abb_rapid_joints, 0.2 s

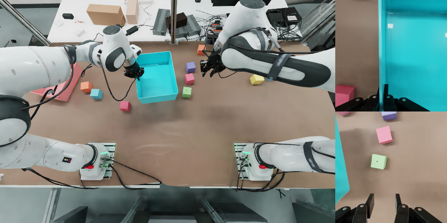R joints 14 -7 24 -119 8 116 34, 412 -177 327, -1 11 -99, 0 -99 -11, 39. L joints -12 4 -18 -125 -4 131 -36, 470 236 205, 0 -7 -100, 14 -99 7, 4. Camera -9 32 938, 32 2 -95, 0 -100 -2
T_ROB_R: MoveAbsJ [13.5,-6.9,23.6,-118.8,8.0,115.9,34.0], vmax, fine, tool0;
T_ROB_R: g_MoveTo 39.5;
T_ROB_L: MoveAbsJ [-12.1,4.3,-17.6,-125.1,-4.3,130.7,-36.4], vmax, fine, tool0;
T_ROB_L: g_MoveTo 4.2;

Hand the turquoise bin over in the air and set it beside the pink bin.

T_ROB_R: MoveAbsJ [13.3,-7.2,23.6,-118.8,8.2,116.2,33.9], vmax, fine, tool0;
T_ROB_R: g_MoveTo 39.7;
T_ROB_L: MoveAbsJ [-7.4,2.7,-13.6,-128.1,-7.0,132.7,-28.8], vmax, fine, tool0;
T_ROB_L: g_MoveTo 0.0;
